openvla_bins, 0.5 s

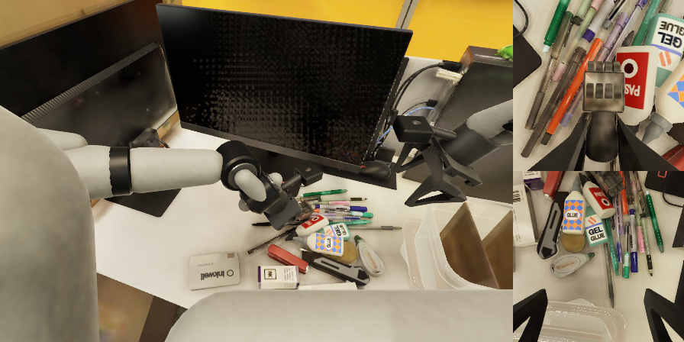R 271 24 459, -43 59 69, 12 -71 69, 78. L 77 100 581, 45 45 77, 46 63 -63, 25. Base. Camera 538, 0 -69 -72

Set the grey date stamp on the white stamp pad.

128 128 128 128 128 128 222 127 116 119 130 128 128 46 128 128 128
